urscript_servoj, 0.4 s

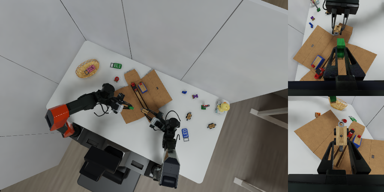R joints 14 100 -39 -38 59 -38, 319 -110 146, 25 94 -22, 94 -19 27, 29. L joints -36 106 -90 24 -33 50, 303 -3 203, 16 -83 -54, -95 2 -32, 13. Camera 224 -130 1103, 19 8 -98, 41 -91 0
servoj([0.2387, 1.7499, -0.6891, -0.6601, 1.0334, -0.6679]) # right
rq_move(175) # right
servoj([-0.6361, 1.8522, -1.5706, 0.4260, -0.5805, 0.8684]) # left
rq_move(218) # left

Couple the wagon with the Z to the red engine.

servoj([0.3437, 1.8771, -0.8292, -0.6681, 1.1161, -0.7244]) # right
rq_move(206) # right
servoj([-0.6362, 1.8522, -1.5706, 0.4268, -0.5809, 0.8690]) # left
rq_move(253) # left
